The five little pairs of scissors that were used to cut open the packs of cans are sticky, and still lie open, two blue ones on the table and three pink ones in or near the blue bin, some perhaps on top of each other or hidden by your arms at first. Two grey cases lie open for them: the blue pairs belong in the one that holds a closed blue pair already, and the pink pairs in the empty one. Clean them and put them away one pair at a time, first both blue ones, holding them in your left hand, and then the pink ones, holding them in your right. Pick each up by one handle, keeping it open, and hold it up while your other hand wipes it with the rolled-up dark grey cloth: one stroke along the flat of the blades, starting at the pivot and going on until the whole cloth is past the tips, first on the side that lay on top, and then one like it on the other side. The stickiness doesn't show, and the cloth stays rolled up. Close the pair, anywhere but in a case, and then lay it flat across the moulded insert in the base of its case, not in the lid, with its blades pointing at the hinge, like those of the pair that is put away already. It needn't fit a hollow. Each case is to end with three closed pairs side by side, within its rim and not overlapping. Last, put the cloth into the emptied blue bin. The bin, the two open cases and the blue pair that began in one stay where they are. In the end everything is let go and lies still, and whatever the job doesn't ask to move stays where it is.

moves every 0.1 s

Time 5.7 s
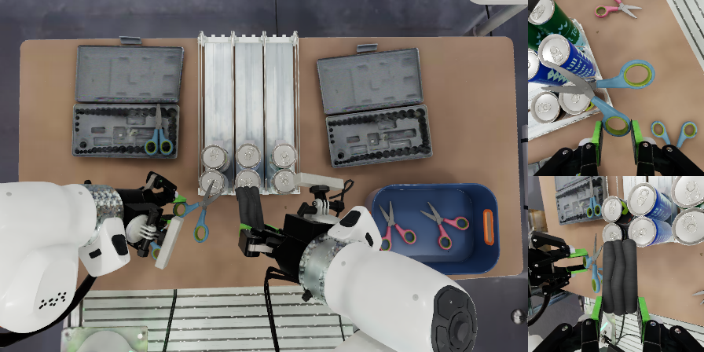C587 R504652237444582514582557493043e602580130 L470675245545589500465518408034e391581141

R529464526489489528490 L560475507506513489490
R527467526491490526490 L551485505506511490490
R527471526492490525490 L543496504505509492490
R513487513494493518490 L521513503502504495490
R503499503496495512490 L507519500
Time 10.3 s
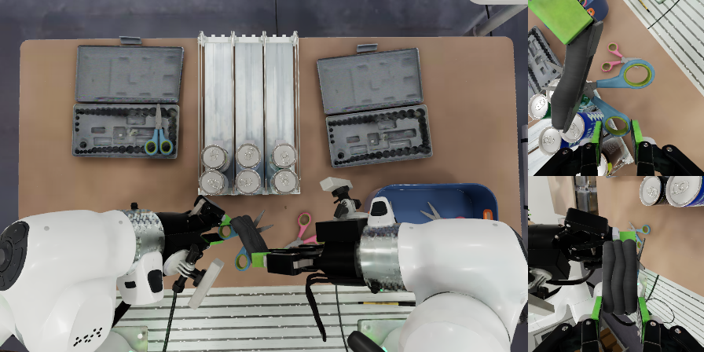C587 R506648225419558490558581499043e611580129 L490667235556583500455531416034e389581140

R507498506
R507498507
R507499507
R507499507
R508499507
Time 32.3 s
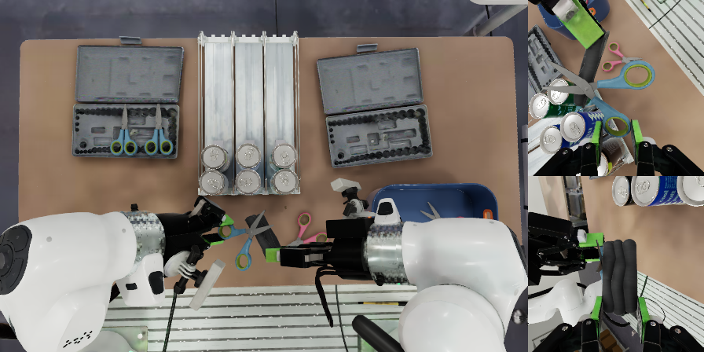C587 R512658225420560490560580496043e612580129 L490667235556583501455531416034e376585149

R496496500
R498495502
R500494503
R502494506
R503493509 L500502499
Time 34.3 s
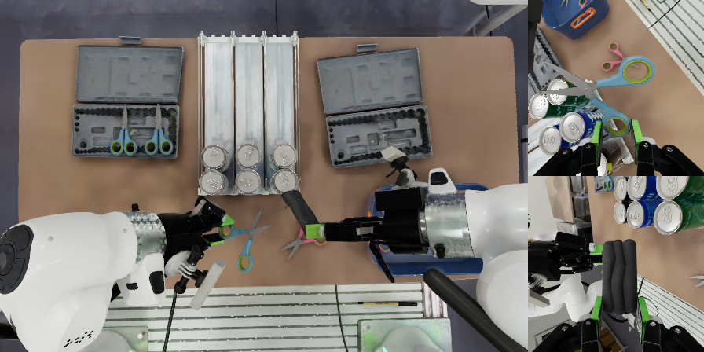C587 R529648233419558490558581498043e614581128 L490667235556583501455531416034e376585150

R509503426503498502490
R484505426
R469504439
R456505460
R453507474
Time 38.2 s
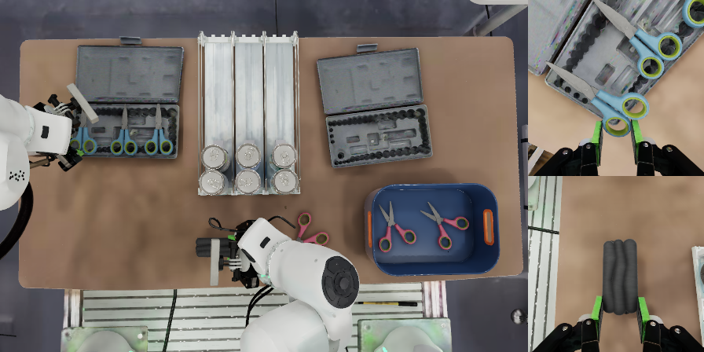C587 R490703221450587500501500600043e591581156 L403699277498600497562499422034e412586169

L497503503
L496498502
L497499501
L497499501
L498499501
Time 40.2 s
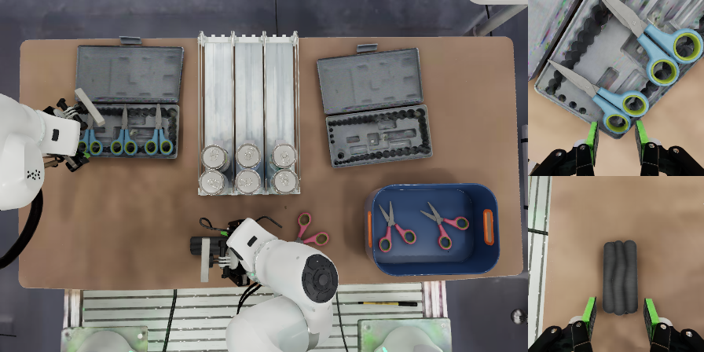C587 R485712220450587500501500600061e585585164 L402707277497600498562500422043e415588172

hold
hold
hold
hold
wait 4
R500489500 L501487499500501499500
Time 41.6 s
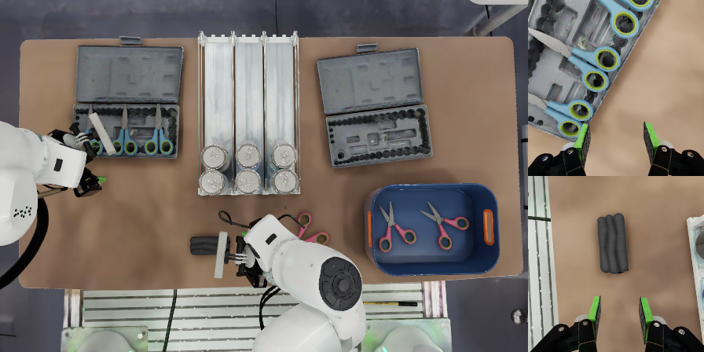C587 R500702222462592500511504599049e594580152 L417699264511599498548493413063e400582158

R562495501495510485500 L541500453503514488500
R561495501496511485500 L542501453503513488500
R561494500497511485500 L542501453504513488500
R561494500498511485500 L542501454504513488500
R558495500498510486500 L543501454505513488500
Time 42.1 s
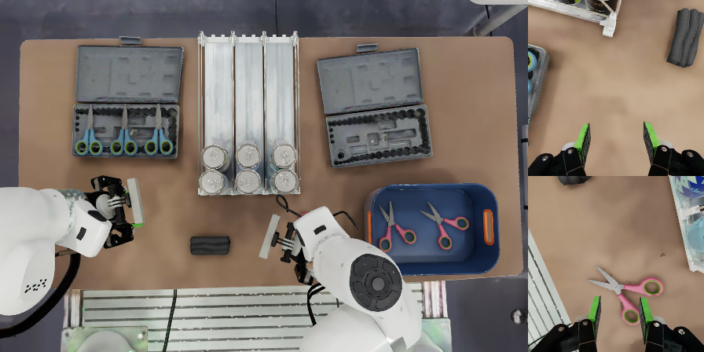C587 R532699224488599500532504595049e602579140 L441699240532595500522492403063e381583142

R554495501498509487500 L543502453505513488500
R538497500499507491500 L542501455505512488500
R524497500500504494500 L539501458505511488500
R509499498500501497500 L527500471504508491500
R505500499 L518501480503505494500
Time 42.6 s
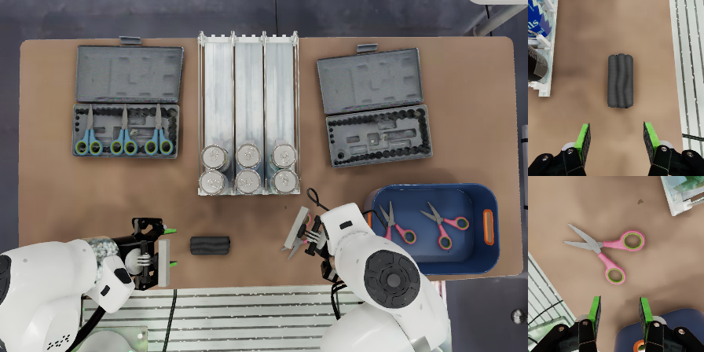C587 R546698225500600500540500591049e604579135 L460700222549587501503499400063e368588136

L507500492501502498500
L504500496
hold
hold
L501501498
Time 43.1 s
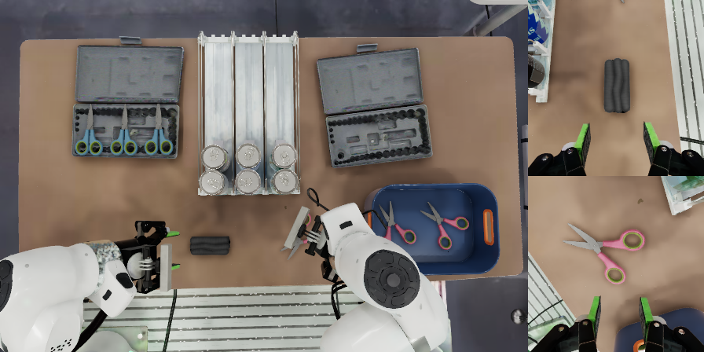C587 R546698225500600500540500591049e603579135 L461699221550587501502500400063e368588137

L501501498
hold
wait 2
R499506499 L503504500
R498512499 L505509500
R495524499500501500500 L512518501501501500500
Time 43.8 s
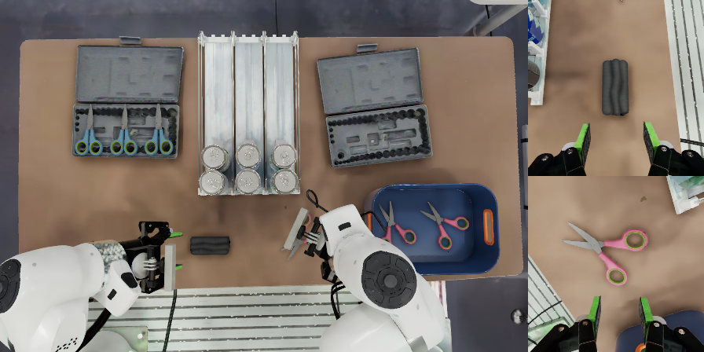C587 R546701224500600500540500591049e603579136 L463702220549587500501500400063e369588140

R493531499 L516524501501502499500
R495528499 L515523502
R497519500 L511517503
R499512501 L507510502
R499512501 L505508501
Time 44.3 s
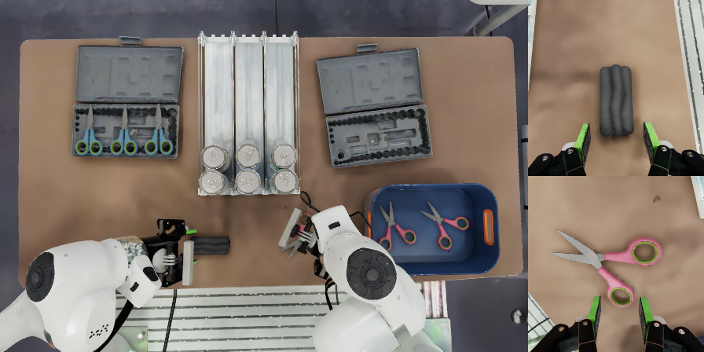C587 R545712223500600499541500591049e600579143 L469711220550587500500500400063e376585152

R499509502501501500460 L503505501500501500460
R499506501501501500460 L502503501500501500460
R499502500500500500460 L501501501500500500460
R499502500500500501465 L500500500500500500460
R499502501500500501467 L500500500500500500460
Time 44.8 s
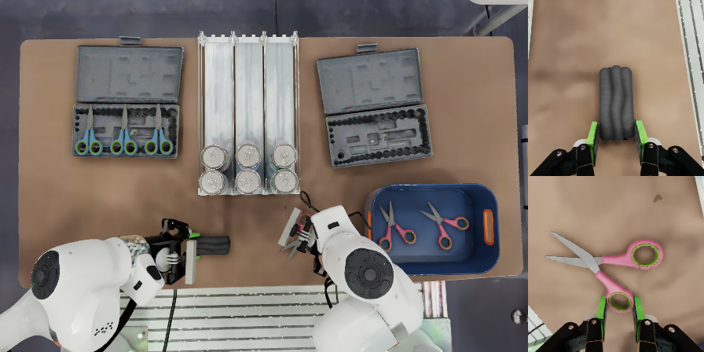C587 R545714224500600500541500591034e599579145 L469712221550587500499500400043e377585154

R499502500500500500467 L500500500500500500460
R500502500499500500467 L500500500500500500460
hold
hold
hold
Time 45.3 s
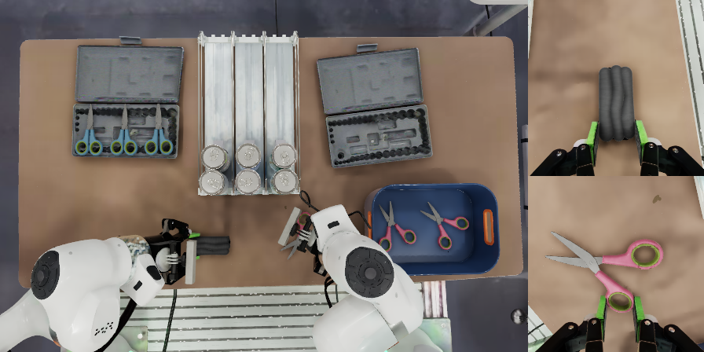C587 R545714224500600500541500591034e600579144 L469712221550587500499500400043e377585152

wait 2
R500491498 L500488500
R500480497 L499476500
R495464497503503502490 L500461500492489498490
R490458496506506504490 L499456499484478496490
R487461496508508505490 L502457499477470495490
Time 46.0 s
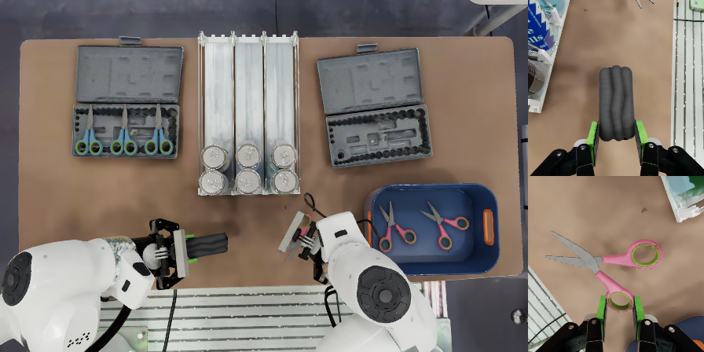C587 R542699223496600506547497588034e604580132 L470697221554584498523483404043e371587141

R486464496509510506490 L503460499472464494490
R484465499509510507490 L503461499470464495490
R484465499509509508490 L502460499469465495490
R482467503509510509490 L501460500468466496490
R481469506509510509490 L502460499467467497490
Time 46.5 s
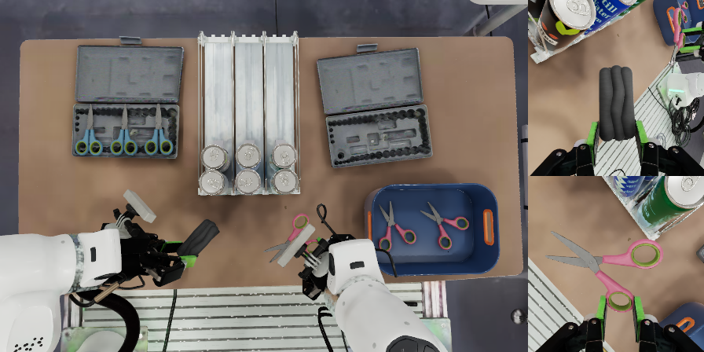C587 R533681224484596524564491577034e609583117 L471676222567574492567436464043e370588130

R478471510508510509490 L503461499465468497490
R477471513508510509490 L503462501464469497490
R477472514508509509490 L503466502463470498490
R479474513508509509490 L505468503461470499490
R485481509505506507490 L507472505459471500490
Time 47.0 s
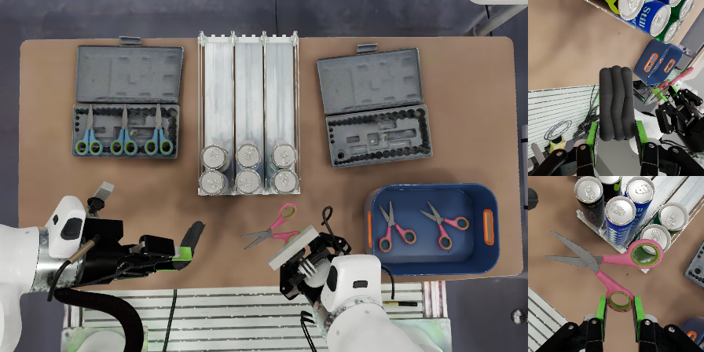C587 R522667230474588540577494564034e609585113 L473658223578561487557439554043e374587126

R490488506503504504490 L507475506458472500490
R496494503 L508476507457473501490
R497497501 L508476507456474501490
L509477507455476501490
L508478507454478501490
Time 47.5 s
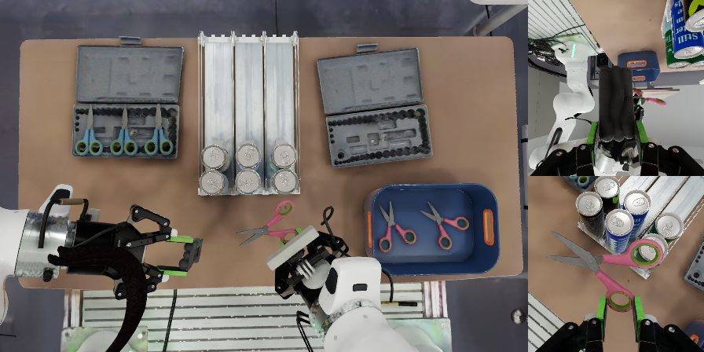C587 R520665231473587542579495562034e608585112 L478645226587546483514510598043e381584128

L508477507453480502490
L508476508453481502490
L510479508455483503490
L511482508457485503490
L515489509468490502490
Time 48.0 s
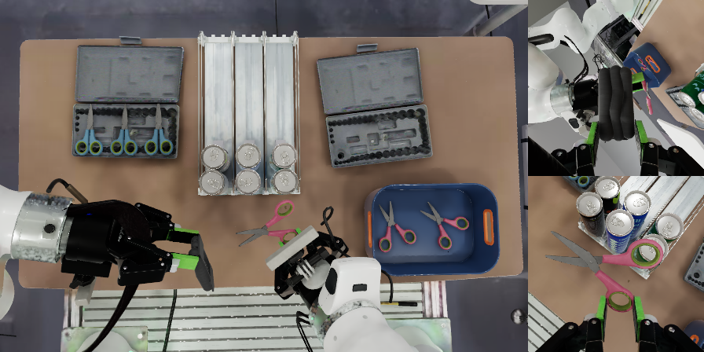C587 R520664231473587542579495562034e608585112 L483635231593530480486581557043e387582134

L519496511479494501490
L523505511490498501490
L525508512
L518507510
L511504506
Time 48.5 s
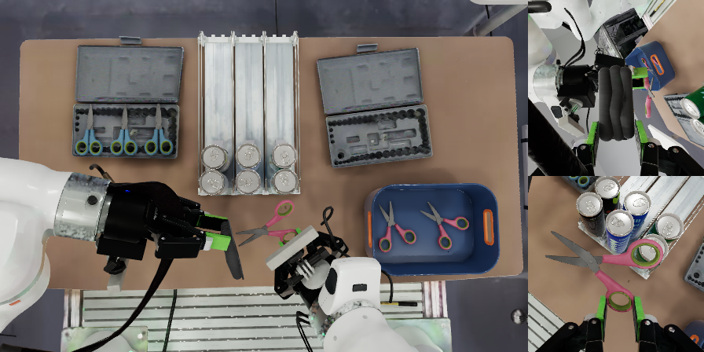C587 R520664231473587542579495562034e608585112 L494638236594528479484588545043e394581143

L503501502
hold
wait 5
L507503502499498504490
L514506503499497508490
L522510507500497508490
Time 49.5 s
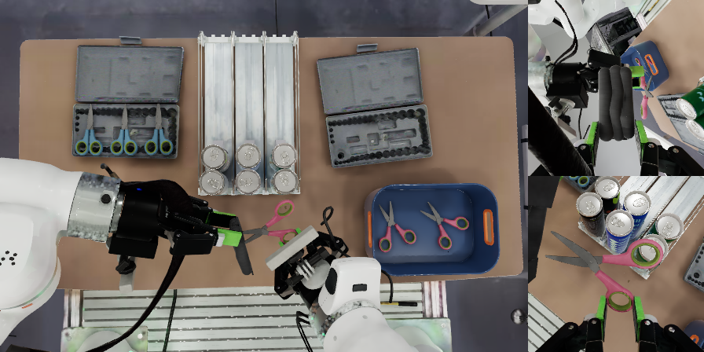C587 R520664231473587542579495562034e608585112 L499639238592534482477587544043e396581144

L523512511499497506490
L518515512499499503490
L514511510
L505509508
L501507505
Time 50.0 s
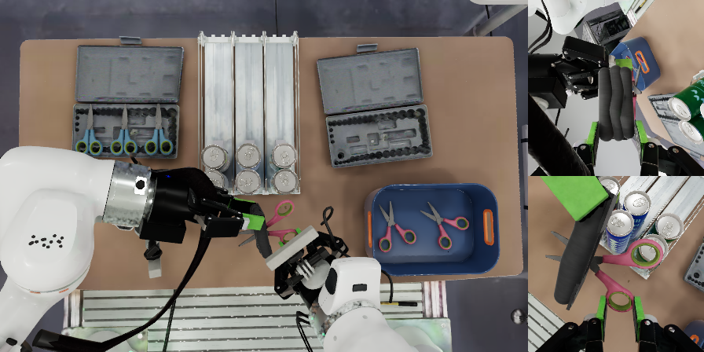C587 R520664231473587542579495562034e608585112 L505646243591538483473586543043e402581150

L499504502
L499503502
L497502501
L494501500
L491501498
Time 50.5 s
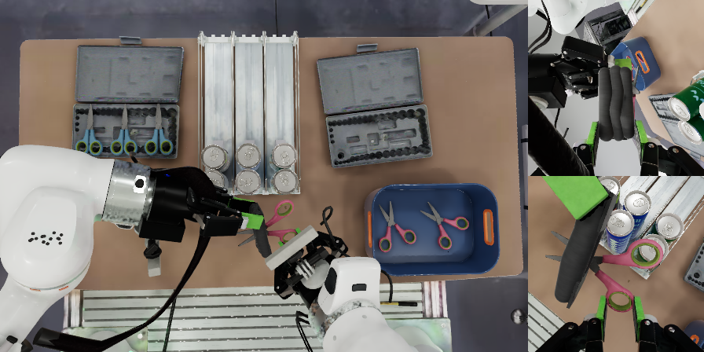C587 R520664231473587542579495562034e608585113 L505646243591537483473586543043e402581150

L489501497
L489502496
L490502497
L489502497
L488502497
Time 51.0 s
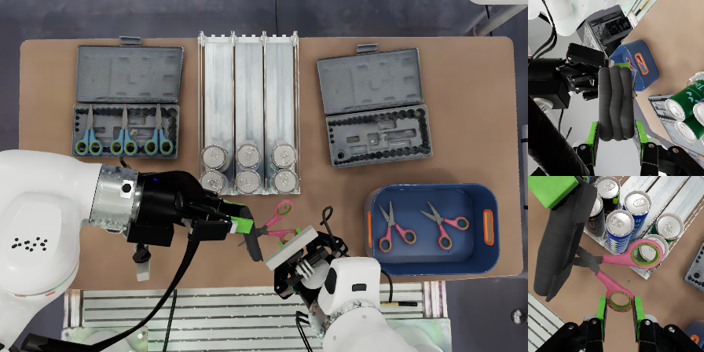C587 R520664231473587542579495562034e608585113 L501645241591537483473586543043e399581147

L487502496
L487502496
L486502495
L485502495
L483501494
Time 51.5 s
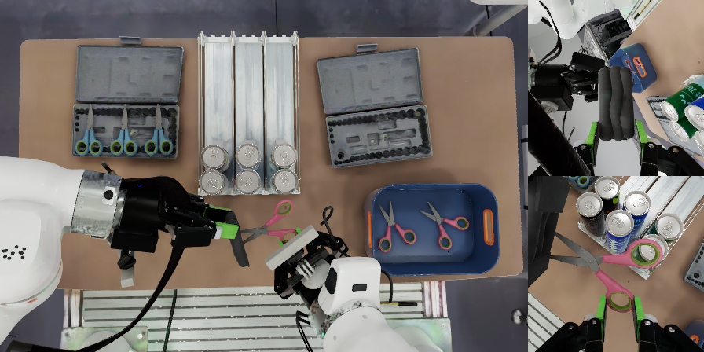C587 R520664231473586542579495561034e608585113 L495645239591537483473586543043e396581144

L481500494
L480497493
L479497493
L479500494
L479502496
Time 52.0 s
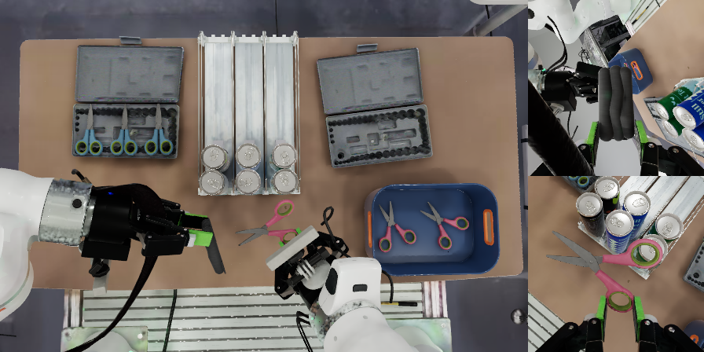C587 R520664231473586542579495561034e608585112 L485645236591537483473586543043e392581140

L485514504502500501490
L489524511504501501490
L504530519504501501490
L515527524504501501490
L527518521
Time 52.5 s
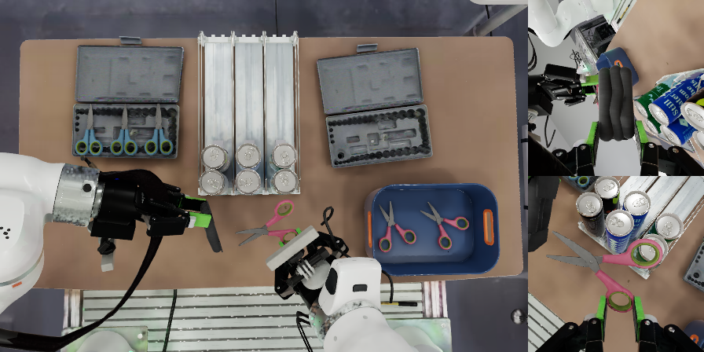C587 R520664231473586542579495561034e608585112 L485657244590540484471583548043e398581148

L531512515
L532504509
L532501507
L526495502
L520491499
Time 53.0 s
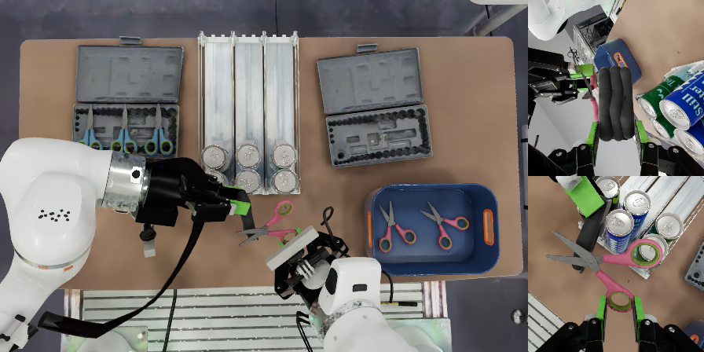C587 R520664231473587542579495561034e608585112 L500658248590540484472582549043e406581155

L510491497
L505494497
L501497498
L501497498
L499497496
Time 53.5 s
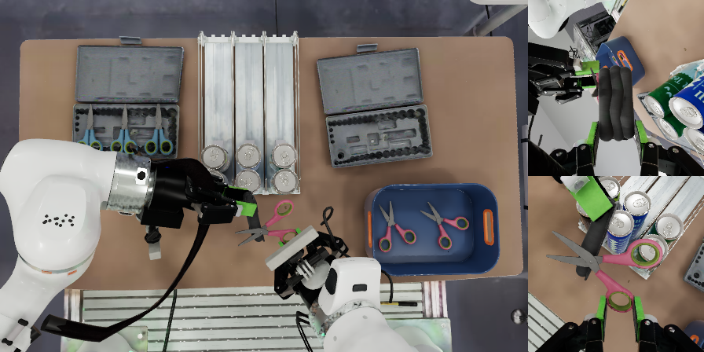C587 R520664231472586542579495562034e608585112 L502656248590541485471582549043e405581154

L497497495
L494497493
R502501501 L492497492
R502501501 L491497492
L492497492
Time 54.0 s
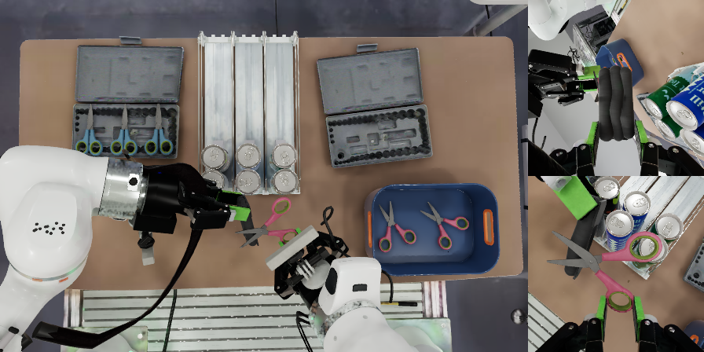C587 R520664231473586542579495561034e608585112 L499656245590541485471582549043e403581152

L492497492
L491497492
L490497492
L489497491
L488497491
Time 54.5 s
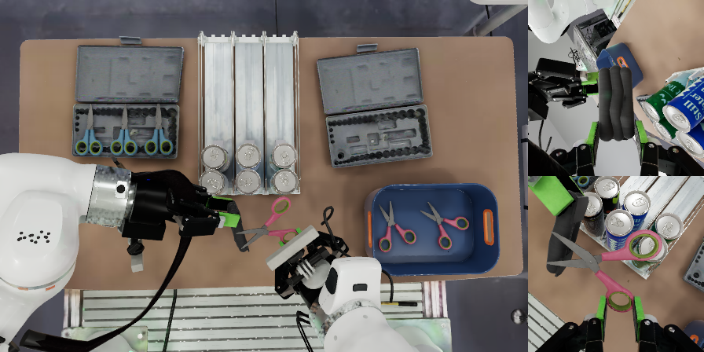C587 R520665231473587542579495562034e608585112 L495655243590541485471582549043e400581148

L487497490
L485498490
L483499491
R498499500 L480498492
R499499499 L479497493
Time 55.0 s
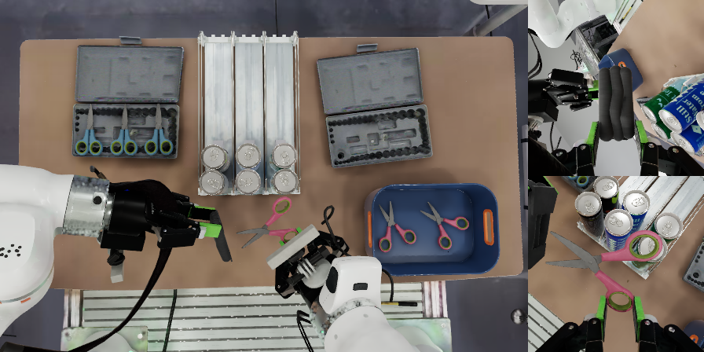C587 R520665231473587542579495561034e608585113 L487654239590540485471582549043e396581145

L479495512498500499490
L481494530496500499490
L503488554495500499490
L525483566495501500490
L547479556497501500490
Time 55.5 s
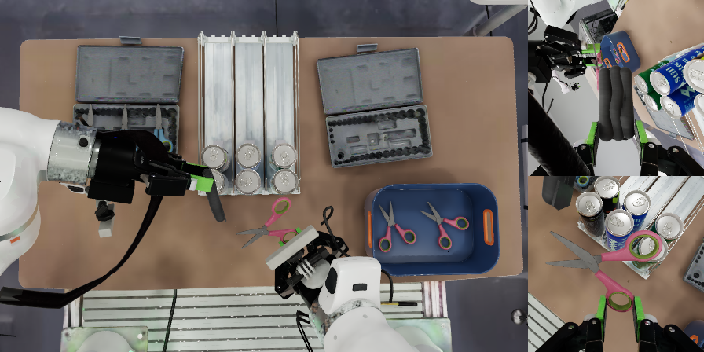C587 R520665231473587542579495562034e608585113 L488648261591538483472586543043e405582159

L553480540
L553482516
L550488505
L535502491
L522510484
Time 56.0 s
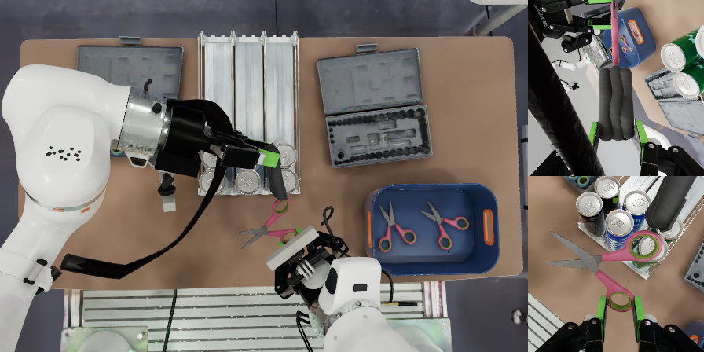C587 R520665231473587542579495562034e608585112 L512643266591538482473586543043e417586168

L514515481
L515514481
L511509487
L504505492
L498500497
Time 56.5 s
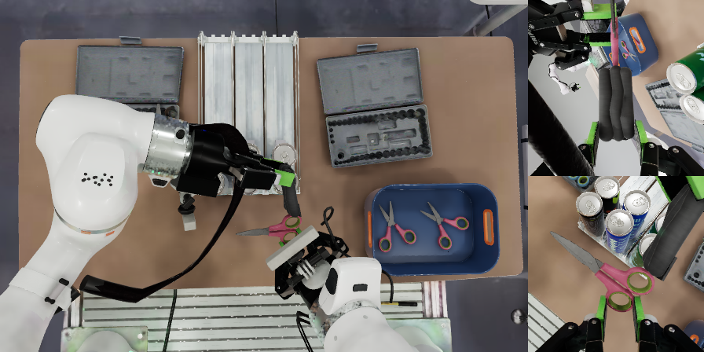C587 R520665231473587542579495562034e608585112 L518648259591538483473586543043e417585165

L499501498
hold
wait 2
L494497501
L488493503
R507502504497504501490 L475486503
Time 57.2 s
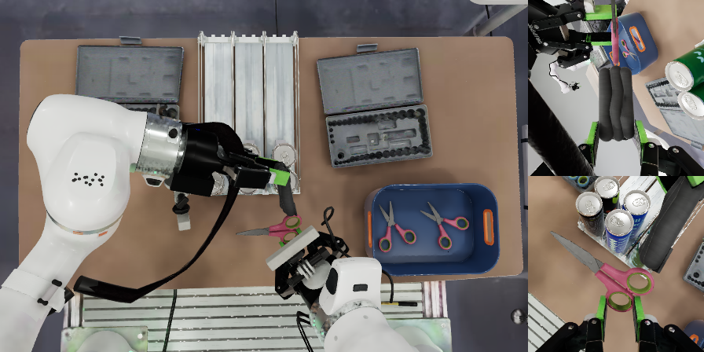C587 R520665231473587542580496561034e607585113 L514646260591537483473586543043e415584164

R515504508494508502490 L467483502
R533509519489518504490 L465483491500501499490
R544513525484526505490 L468487480500501498490
R550516530483528504490 L470490472500501498490
R546515529484528504490 L468490470500501498490
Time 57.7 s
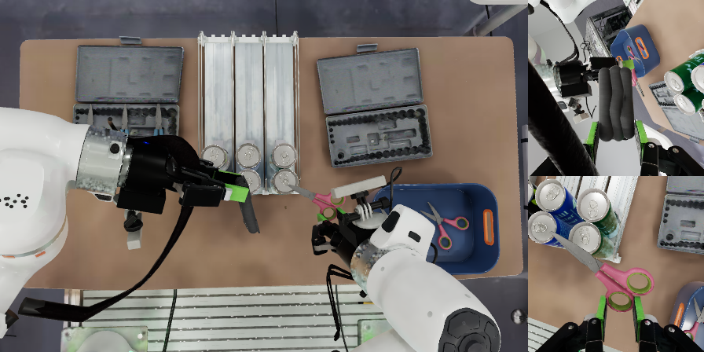C587 R541671243481594529597513521034e603582120 L498639252592535482476587543043e404581154

R543518530485528502490 L468489469500502497490
R542521531485528500490 L469491469500502497490
R538524535486528499490 L469491470500501498490
R536527536487528499490 L469490469500501498490
R534530536489528497490 L470490470500501497490
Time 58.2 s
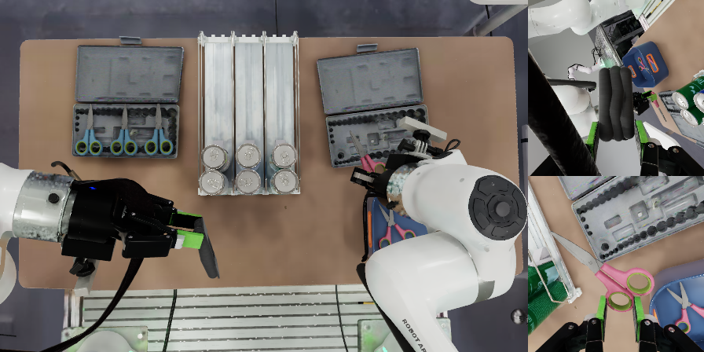C587 R563684260492599511592512464034e599580145 L483633236593530480481588544043e391581138

R533530537489528496490 L472492472
R529531534490525496490 L480495481500501499490
R526530531491522496490 L487496487
R514525518496512497490 L495499496
R503519506 L499500498
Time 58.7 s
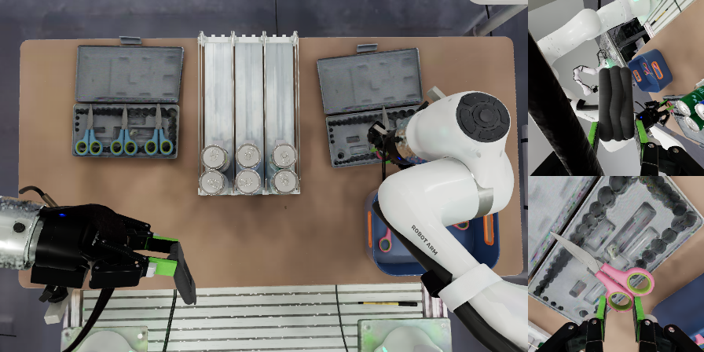C587 R574699274499600499574500433034e604583170 L476631228594528480483588545043e385583129

R498509499
R500503499
hold
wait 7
R500502500
R500504500
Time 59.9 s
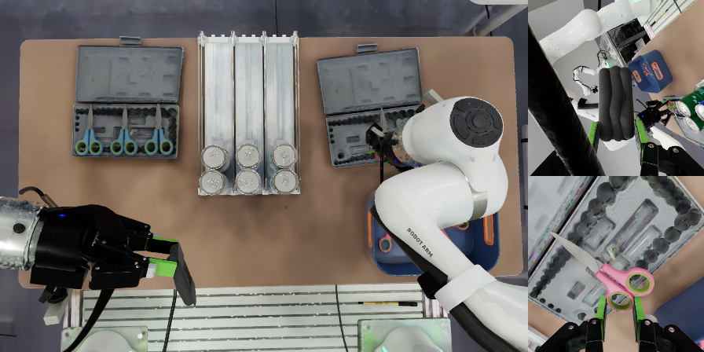C587 R574701274500600499574500433034e604583171 L476631228594528479483588545043e385583129

R499509500
R499513501
R499514501501501501490
R499512501
R499508501500500501514
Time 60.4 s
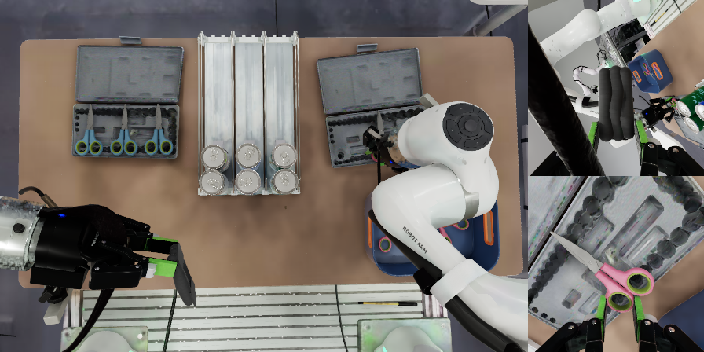C587 R574706274499600499573500432034e604584173 L476631228594528479483588545043e385583129

R499505501500500500510
R499502501500500500510
hold
hold
hold
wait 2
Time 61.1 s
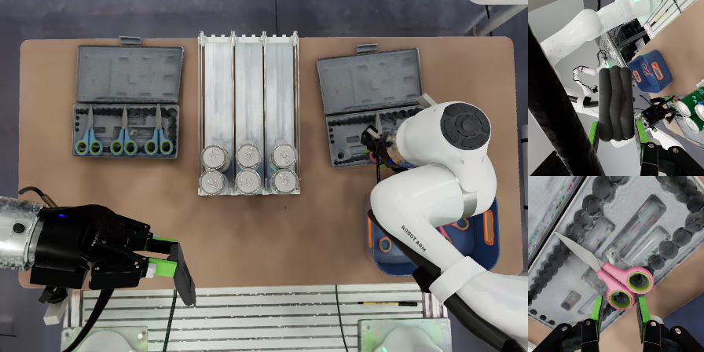C587 R574707274499600499573500432044e604584173 L476631228594528479483588545043e385583129

R500493500
R500484501
R501466499
R501454496
R510458485500496500505
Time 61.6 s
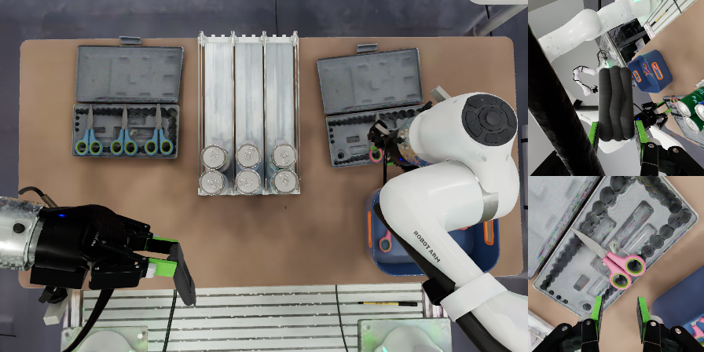C587 R575692273499600500574500433044e603582165 L476631228594528479483588545043e385583129

R519470475500494500505
R532490460500492500500
R537498451500489500500
R540502446501488500500
R540501448501487500500
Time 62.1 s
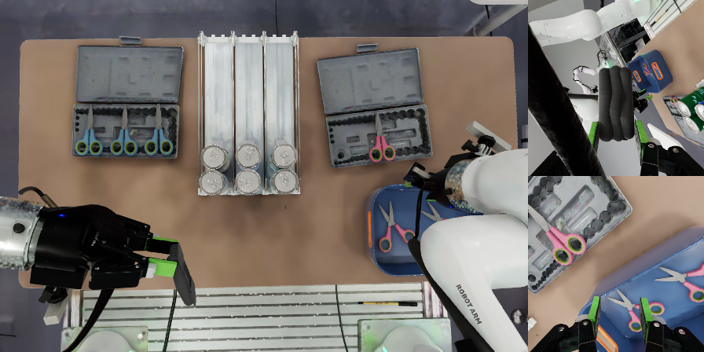C587 R593687252500600499585500448049e600579140 L476631228594528479483588545043e385583129

R540502447501487500500
R540503447501488501500
R539502448501488500500
R538502450500488500500
R527501465500492499500
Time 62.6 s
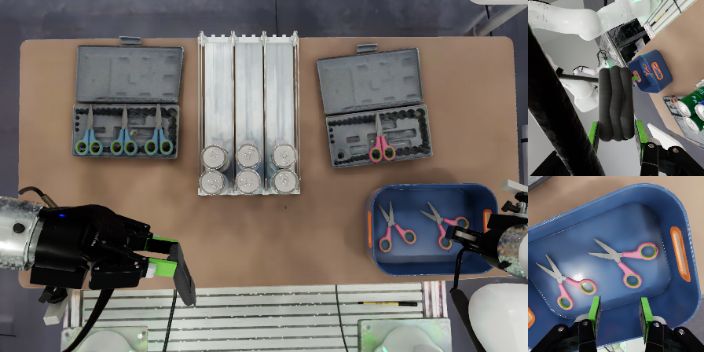C587 R614688226500600500595500467049e599584115 L476631228594528479483588545043e385583129

R518500477500495500500
R507500491
R503500497
hold
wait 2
R501505500
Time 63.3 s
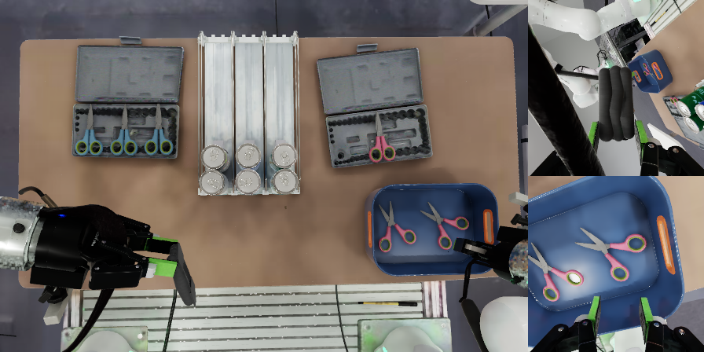C587 R617689223500600500596500471049e599586110 L476631228594528479483588545043e385583129

R501510499
R500524498500502500500
R499532498
R498536498501502500500
R498534499501502500500
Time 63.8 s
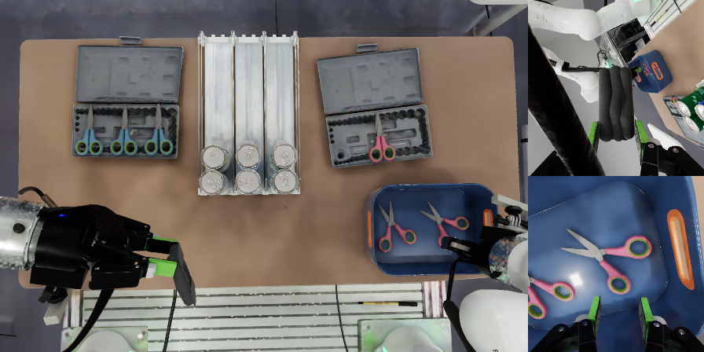C587 R617702221500600500595500468049e599584116 L476631228594528479483588545043e385583129

R498526499
R499519500
R499512501
R499511500
R499508500500501500460
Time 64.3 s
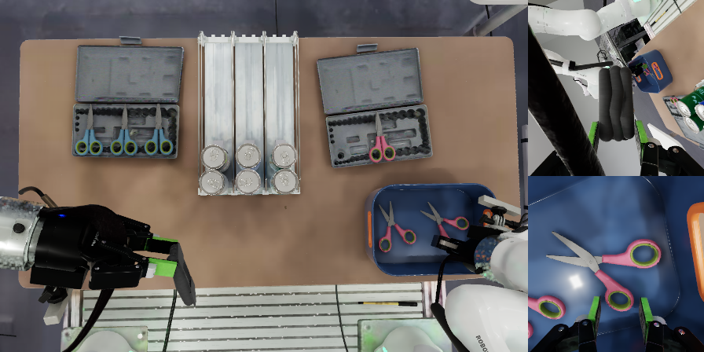C587 R617711221500600500595500467048e601582122 L476631228594528479483588545043e385583129

R499505500500501500460
R500501500500500500460
R500501500500500500465
R500501500500500500467
R500501500500500500467
